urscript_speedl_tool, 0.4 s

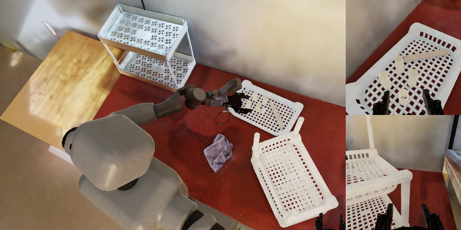R 303 1115 129, 20 9 98, 98 0 -20, 52. L 90 1189 621, 83 55 8, 9 0 -100, 60. Camera 1240, -18 88 44, 98 20 0

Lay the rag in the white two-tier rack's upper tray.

speedl(in_tool([0.000, 0.000, 0.000, 0.00, 0.00, 0.00]), a=5) # right
rq_move(66) # right
speedl(in_tool([0.051, 0.000, -0.032, 0.00, 0.01, 0.01]), a=5) # left
rq_move(2) # left
